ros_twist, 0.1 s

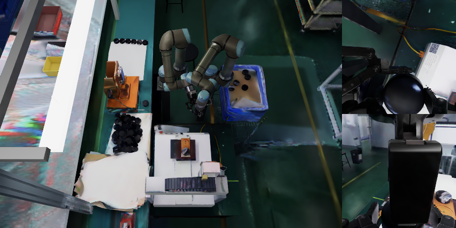R 448 58 267, 89 32 -34, 34 -94 0, 73. L 448 59 268, -10 -3 -99, 93 34 -11, 62. Camera 1319 -154 1963, -45 0 -89, 0 100 0

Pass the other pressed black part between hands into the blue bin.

right_twist: {linear: {x: 0.000, y: 0.000, z: 0.000}, angular: {x: 0.00, y: 0.00, z: 0.00}}
right_gripper: {position: 0.073}
left_twist: {linear: {x: -0.002, y: 0.001, z: 0.143}, angular: {x: 0.00, y: 0.00, z: 0.00}}
left_gripper: {position: 0.048}
